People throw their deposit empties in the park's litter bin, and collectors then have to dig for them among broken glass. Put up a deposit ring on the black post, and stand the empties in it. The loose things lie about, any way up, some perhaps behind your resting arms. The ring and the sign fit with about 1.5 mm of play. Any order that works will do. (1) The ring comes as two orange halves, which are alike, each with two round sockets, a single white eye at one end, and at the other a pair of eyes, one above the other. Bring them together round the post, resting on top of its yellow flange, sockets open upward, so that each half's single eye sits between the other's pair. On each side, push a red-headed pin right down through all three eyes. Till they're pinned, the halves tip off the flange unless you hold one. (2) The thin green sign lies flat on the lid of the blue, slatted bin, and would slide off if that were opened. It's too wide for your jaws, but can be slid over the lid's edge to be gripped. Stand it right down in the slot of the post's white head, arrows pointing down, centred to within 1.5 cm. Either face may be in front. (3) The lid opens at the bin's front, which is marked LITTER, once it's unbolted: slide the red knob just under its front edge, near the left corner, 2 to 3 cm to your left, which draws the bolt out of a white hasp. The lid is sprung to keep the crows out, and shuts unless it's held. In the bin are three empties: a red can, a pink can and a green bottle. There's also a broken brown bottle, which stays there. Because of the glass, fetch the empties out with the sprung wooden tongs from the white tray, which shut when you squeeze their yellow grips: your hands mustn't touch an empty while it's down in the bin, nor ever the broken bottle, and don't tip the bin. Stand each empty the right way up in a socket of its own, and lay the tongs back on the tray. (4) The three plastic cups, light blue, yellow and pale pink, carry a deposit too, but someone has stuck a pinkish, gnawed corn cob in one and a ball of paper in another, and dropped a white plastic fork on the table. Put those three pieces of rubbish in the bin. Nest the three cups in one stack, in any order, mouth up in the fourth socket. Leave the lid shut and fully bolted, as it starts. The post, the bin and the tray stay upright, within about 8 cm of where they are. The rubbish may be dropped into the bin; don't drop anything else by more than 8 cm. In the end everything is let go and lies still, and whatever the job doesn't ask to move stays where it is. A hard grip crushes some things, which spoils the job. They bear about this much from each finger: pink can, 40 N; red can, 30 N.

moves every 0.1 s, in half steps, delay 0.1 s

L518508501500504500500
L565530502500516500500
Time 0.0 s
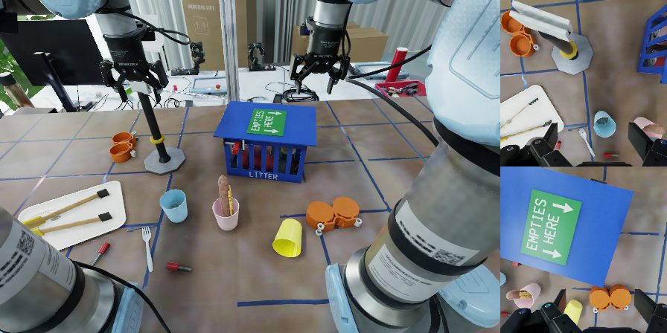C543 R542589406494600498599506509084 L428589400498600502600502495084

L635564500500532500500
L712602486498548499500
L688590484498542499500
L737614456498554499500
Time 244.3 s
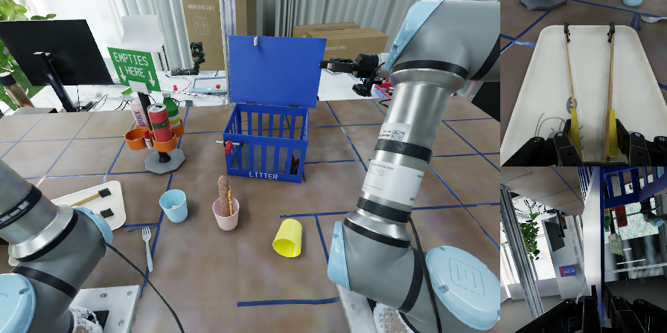C543 R556585457400498510491480402013 L340664356559575530545500411052

L500500500499500502517
L500498500500500500509
hold
hold
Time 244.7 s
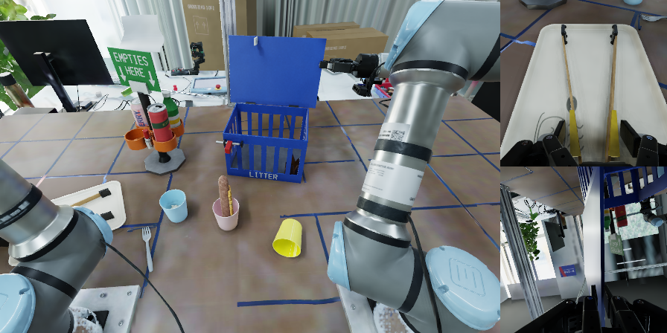C543 R556585457400498510491480402013 L340665356559576530545500411069

hold
hold
hold
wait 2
L492482498500500500510
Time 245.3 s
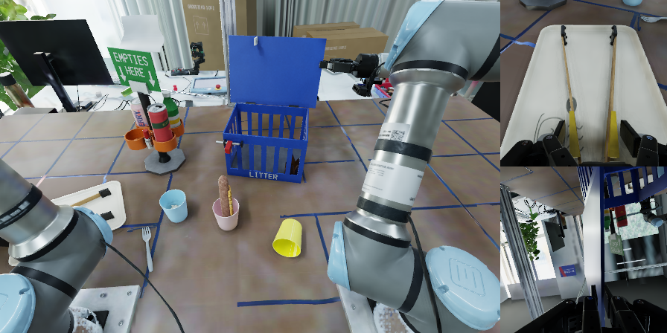C543 R556585457400498510491480402013 L340664356559575530545500411069

L487462495500500500510
L482444492500500500516
L479432488499500502516
L484444491499500502511
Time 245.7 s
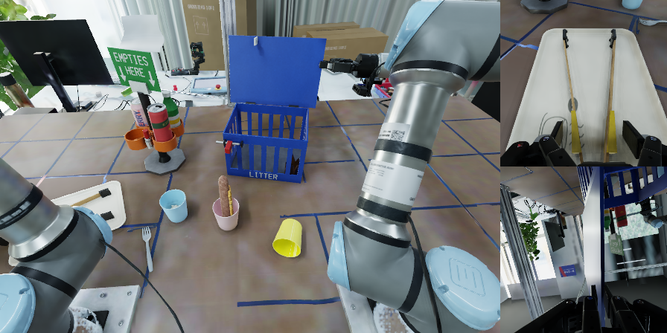C543 R556585457400498510491480402013 L339661355559575530545500411076

L490460494499500502506
L495478497
L497490498
L499496497
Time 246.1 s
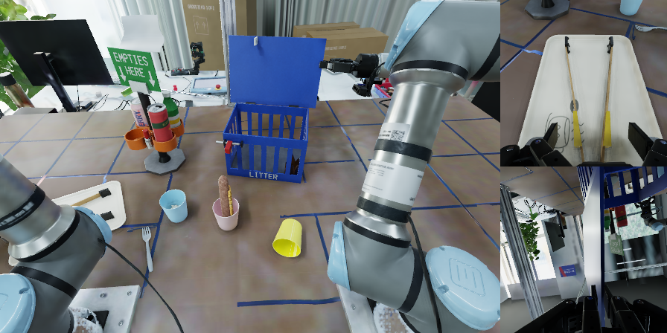C543 R556585457400498510491480402013 L337655355558576530545501411084

hold
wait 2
L523500513502504497500
L582496546508514486500
L672488585513530473500
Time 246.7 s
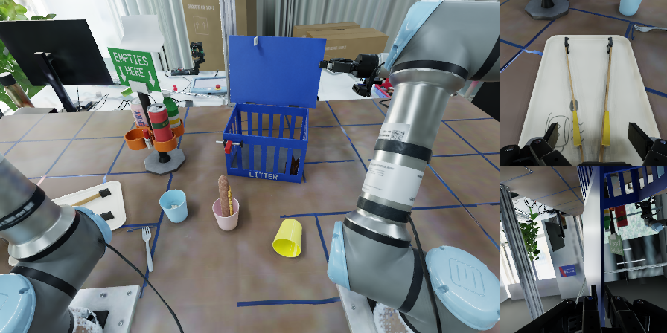C543 R556585457400498510491480402013 L338654355559576529544500410084

L776478613519544458500
L745480595516538463500
L809470586517546452500
L735474556511534465500
